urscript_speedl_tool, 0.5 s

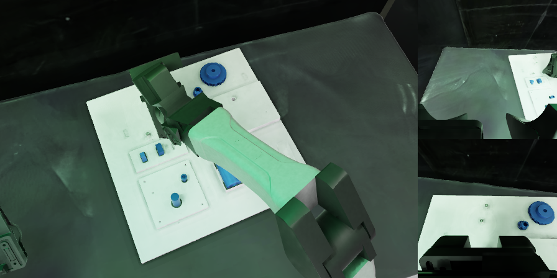R -84 728 371, -26 76 59, 91 0 41, 10. L -306 544 93, -24 65 72, 95 0 32, 73. Camera 767, 0 91 42, 100 0 0

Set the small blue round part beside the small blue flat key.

speedl(in_tool([-0.024, -0.053, 0.013, 0.06, 0.05, -0.01]), a=5) # right
rq_move(255) # right
speedl(in_tool([0.000, 0.000, 0.000, 0.00, 0.00, 0.00]), a=5) # left
rq_move(3) # left
